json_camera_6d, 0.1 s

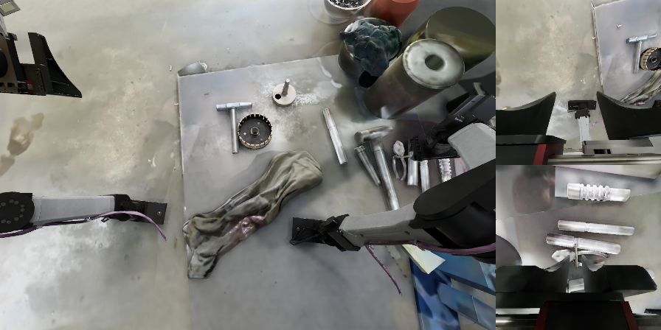R 566 -38 598, 60 18 78, -3 98 -21, 25. L -429 -169 397, 9 -26 96, 99 8 -7, 87. Camera 654, -4 -21 -98
{"right": {"position": [0.566, -0.038, 0.598], "rotation": [0.799, -0.107, -0.592, -0.026, 0.977, -0.212], "gripper": 0.025}, "left": {"position": [-0.429, -0.169, 0.397], "rotation": [0.056, -0.961, -0.270, 0.994, 0.078, -0.074], "gripper": 0.087}}

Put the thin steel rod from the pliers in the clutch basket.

{"right": {"position": [0.562, -0.036, 0.613], "rotation": [0.816, -0.135, -0.562, 0.006, 0.974, -0.225], "gripper": 0.024}, "left": {"position": [-0.429, -0.169, 0.397], "rotation": [0.056, -0.961, -0.270, 0.994, 0.079, -0.074], "gripper": 0.087}}
